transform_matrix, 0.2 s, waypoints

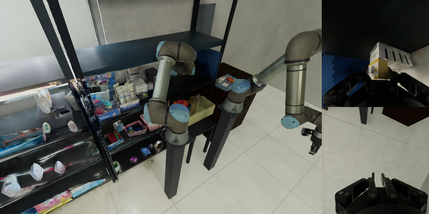R -523 -416 -46, -15 -26 -95, 21 -95 22, 24. L 656 -332 97, 30 -76 -58, 93 37 -1, 63. Camera -482 711 785, 65 -42 -64, -54 -84 1
right matrix: 0.966 0.212 -0.151 -0.523 0.169 -0.951 -0.258 -0.416 -0.198 0.223 -0.954 -0.046; gripper: 0.024
left matrix: -0.217 0.929 0.300 0.656 0.534 0.370 -0.760 -0.332 -0.817 -0.005 -0.577 0.097; gripper: 0.063

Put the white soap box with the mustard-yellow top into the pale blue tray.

right matrix: 0.966 0.212 -0.151 -0.523 0.168 -0.951 -0.259 -0.416 -0.199 0.225 -0.954 -0.046
left matrix: -0.218 0.929 0.300 0.650 0.535 0.371 -0.759 -0.335 -0.816 -0.005 -0.577 0.096; gripper: 0.045
